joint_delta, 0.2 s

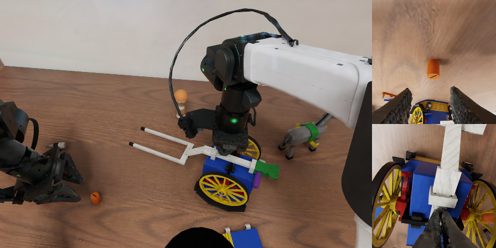R joints 29 113 96 -72 -1 -59, 331 -65 130, 1 0 -100, 100 -4 1, 0. L joints 24 90 47 -53 31 -82, 233 259 70, 12 -49 -86, 96 26 -1, 38. Camera -25 2 567, 70 4 -71, 9 -100 3

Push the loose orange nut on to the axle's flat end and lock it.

R502504475501501501500 L500500500500500500501
